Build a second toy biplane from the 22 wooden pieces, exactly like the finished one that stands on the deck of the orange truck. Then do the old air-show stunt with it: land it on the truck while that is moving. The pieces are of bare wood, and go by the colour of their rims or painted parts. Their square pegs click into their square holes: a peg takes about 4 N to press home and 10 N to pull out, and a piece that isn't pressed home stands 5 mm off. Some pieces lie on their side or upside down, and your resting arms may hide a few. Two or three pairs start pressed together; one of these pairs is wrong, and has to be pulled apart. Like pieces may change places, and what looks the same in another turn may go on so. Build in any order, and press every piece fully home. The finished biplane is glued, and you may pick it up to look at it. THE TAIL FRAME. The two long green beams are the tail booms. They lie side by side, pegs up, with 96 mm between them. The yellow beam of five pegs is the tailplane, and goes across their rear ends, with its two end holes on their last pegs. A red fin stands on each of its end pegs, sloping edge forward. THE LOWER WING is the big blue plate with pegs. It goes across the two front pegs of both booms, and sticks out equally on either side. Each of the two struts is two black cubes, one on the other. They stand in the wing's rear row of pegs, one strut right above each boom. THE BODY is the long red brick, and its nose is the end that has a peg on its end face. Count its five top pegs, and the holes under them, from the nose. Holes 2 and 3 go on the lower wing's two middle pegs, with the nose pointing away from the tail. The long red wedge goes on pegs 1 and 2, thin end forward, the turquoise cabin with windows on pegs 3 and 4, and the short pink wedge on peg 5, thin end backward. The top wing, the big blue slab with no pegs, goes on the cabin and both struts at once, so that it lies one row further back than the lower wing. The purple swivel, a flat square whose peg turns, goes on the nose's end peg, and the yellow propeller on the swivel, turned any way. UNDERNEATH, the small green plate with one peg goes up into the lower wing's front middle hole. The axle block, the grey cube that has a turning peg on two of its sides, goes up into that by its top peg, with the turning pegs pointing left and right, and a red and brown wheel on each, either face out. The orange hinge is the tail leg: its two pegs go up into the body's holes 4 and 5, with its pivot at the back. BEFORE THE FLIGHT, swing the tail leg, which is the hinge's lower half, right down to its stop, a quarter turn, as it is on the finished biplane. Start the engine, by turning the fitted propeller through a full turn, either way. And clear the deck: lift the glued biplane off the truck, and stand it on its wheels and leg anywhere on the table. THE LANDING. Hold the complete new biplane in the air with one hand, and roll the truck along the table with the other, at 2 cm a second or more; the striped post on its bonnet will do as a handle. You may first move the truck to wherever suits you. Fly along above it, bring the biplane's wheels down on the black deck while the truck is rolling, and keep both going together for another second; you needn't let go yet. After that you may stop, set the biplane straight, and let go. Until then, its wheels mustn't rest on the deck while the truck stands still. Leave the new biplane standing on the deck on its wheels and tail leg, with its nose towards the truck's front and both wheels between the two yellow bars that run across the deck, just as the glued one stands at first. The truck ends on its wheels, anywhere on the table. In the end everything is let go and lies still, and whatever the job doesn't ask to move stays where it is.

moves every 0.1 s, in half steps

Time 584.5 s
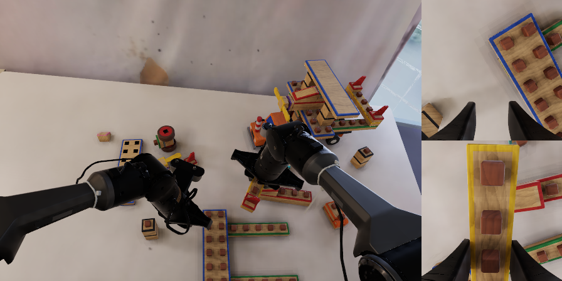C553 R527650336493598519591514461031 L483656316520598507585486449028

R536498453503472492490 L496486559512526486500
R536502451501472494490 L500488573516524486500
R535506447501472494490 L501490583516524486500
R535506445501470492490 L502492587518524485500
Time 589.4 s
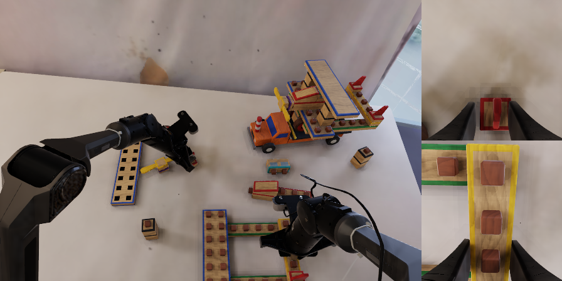C553 R544672301500600500600500502031 L483672371543587526553499415028

R500504500 L509502495
R500506500 L507500495
R500506500 L507500495
R500506498 L507500495
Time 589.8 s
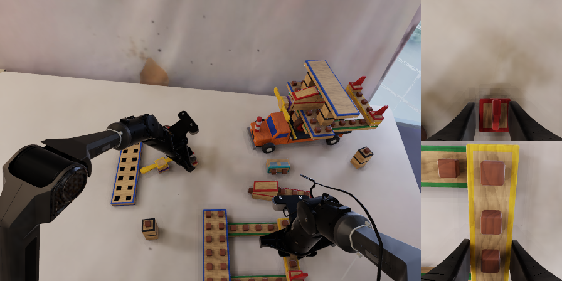C553 R544673301499600500600501502031 L483672371543586526552500415028

R502504498 L505500495
L504500497
hold
hold
hold
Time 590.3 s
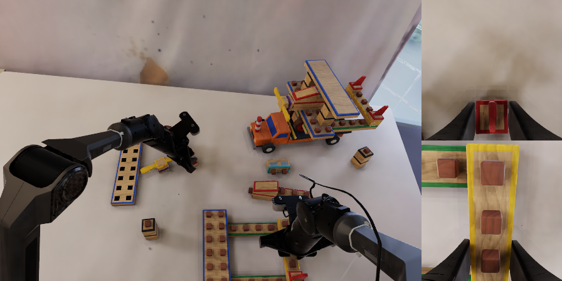C553 R544673301499600500600501502031 L484672370543586526552500414028

R500506498500500498490 L500500500500500500471
R500510500 L500500500500500500471
R500514498 L500500500500500500486
R500514498498498498490 L500500500500500500495
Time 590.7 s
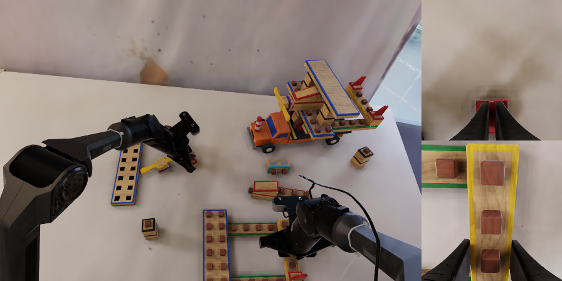C553 R544674301499600500600501502031 L484672370543586526552500414005

R501518494495498497490 L498486498500500500495
R504522487494500497490 L498472498500500500495
R507530479489500493490 L498456498
R510534472486500490490 L496444499
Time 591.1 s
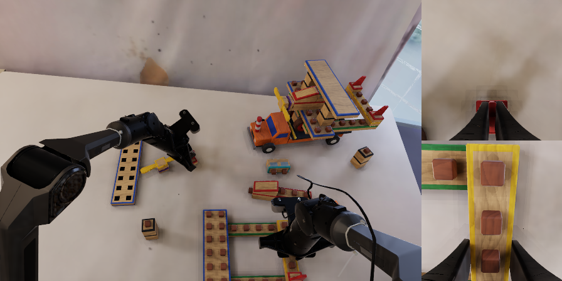C553 R544675301500600499600500502031 L484669370544586526551500414005

R510532470486500490490 L495448497
R510530472493500495490 L495466497
R510528472498500498490 L494482497
R509526475498500500490 L494490499
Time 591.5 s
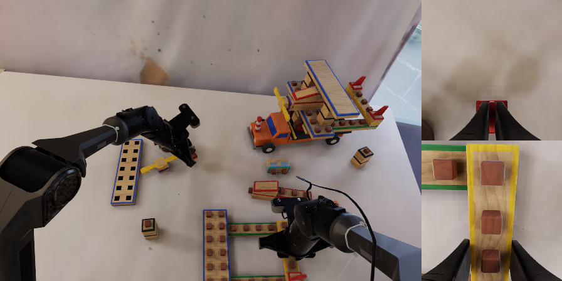C553 R544675301500600501600500502031 L484664370544586526551500414005

R508528473494500503490 L494492499
R507528475482500500490 L494492499
R507526475472500500490 L494492499
R507524475473498496490 L496492499
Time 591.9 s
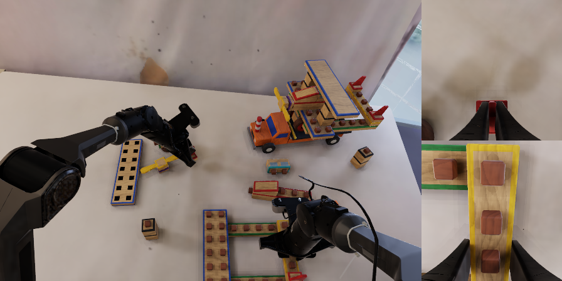C553 R544675301499600499600501502031 L484664370543586525551500414005

R507522477479498493490 L498494498
R507522475489498493490
R507522475497500494490
R507518481499500496490
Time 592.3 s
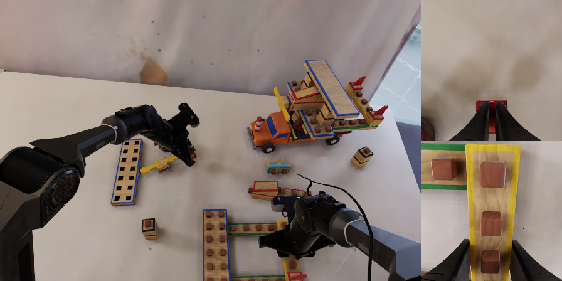C553 R544675301499600497600501502031 L484663370543586525551500414005

R506516487
R505512489499500496490
R503508494
R501506496502500498490
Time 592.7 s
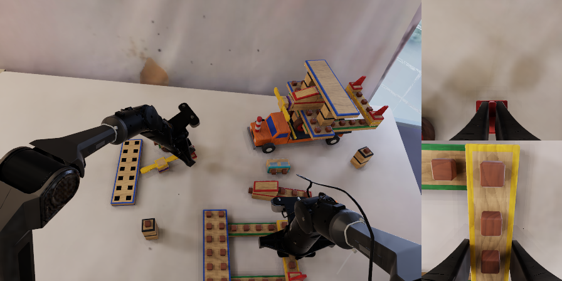C553 R544675301500600498600500502031 L484663370543586525551500414005

R502502498
R502500500504500499490
hold
hold
hold
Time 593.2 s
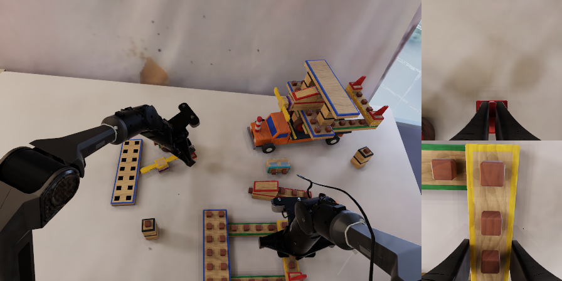C553 R544675301500600499600500501031 L484663370543586526551500414005

hold
hold
hold
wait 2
R500500500500498500519 L513488490500504500495
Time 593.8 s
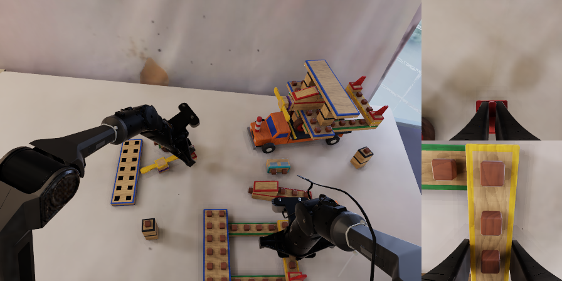C553 R544675301500600499600500501032 L484663370543586525551500414005

R498498502500500500519 L525476478502506500495
R499478504500500500516 L537460463504510497495
R499456506 L550448449504514497495
R495426521506500501500 L557442432504516497495
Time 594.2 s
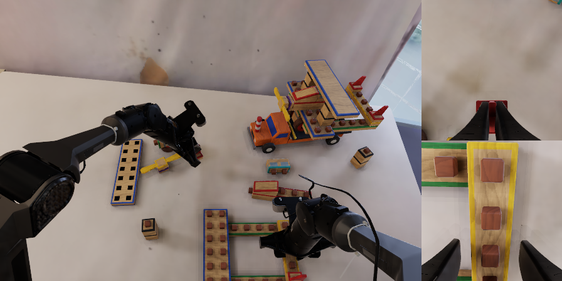C553 R544673301500600500600500501048 L490656365546585526546502411005

R492404531513500504500 L560438419504518497495
R509398537523506505500 L560436411504520497495
R527400537529514506500 L558436409504520497495
R552426509525522505500 L555448418502520498495
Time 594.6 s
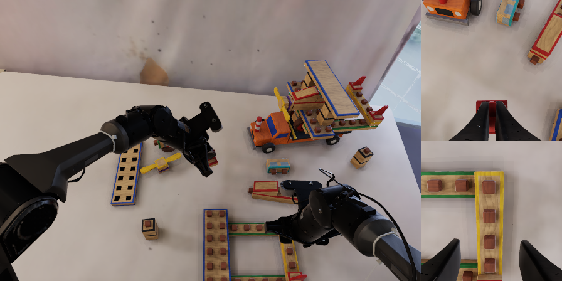C553 R546659306497599512600504497048 L500644352551583523536504407005

R567450485519528504500 L552460426500518498495
R572470466510528501500 L548470435500516500495
R570484450506530501500 L554478440500516500495
R565492445504530499500 L563480445500516500495
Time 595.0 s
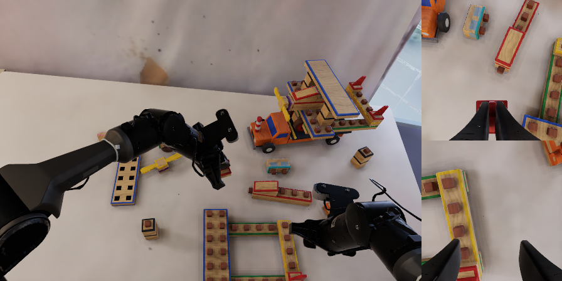C553 R556654302498598519598505483048 L507639342552583519528504404005

R563496441504530499500 L566484449500516500495
R553500442502528500500 L572498452498516502495
R547502445502526500500 L575516455497516505495
R538502450502524500500 L573528460497514505495
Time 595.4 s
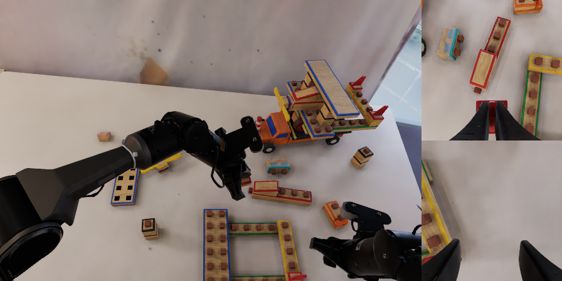C553 R566655291501598521593506465048 L520637333554583513518504402005

R530502455502520500500 L574536464497514505495
R525502460502518500500 L574542466495514505495
R522502467502516500500 L570542468495512507495
R513498478502510500500 L568548464497512506495
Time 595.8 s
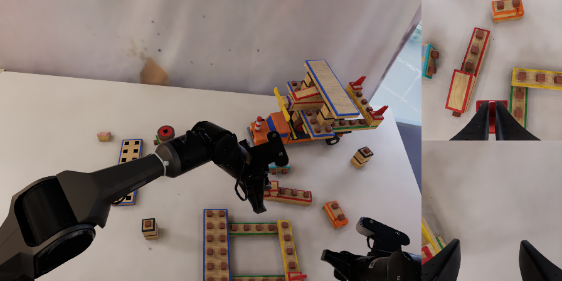C553 R570657285504598522589506456048 L530641328553584508512502401005

R507496491 L567552461497512506495
R502494498 L561550461497512506495
R500492500 L554548464497510505495
R500492500 L542544470497508505495
